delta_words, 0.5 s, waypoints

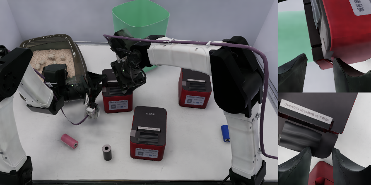R -26 586 588, -23 84 50, 89 -2 45, 33. L -117 598 629, 89 22 40, -20 98 -10, 38. Camera 699, 2 72 69, 100 -2 0

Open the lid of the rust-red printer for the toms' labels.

R right 7 down 28 near 8 tipnear 3 tipright 3 close 1 L right 2 up 17 away 12 tipnear 9 ccw 2 tipright 6 close 20
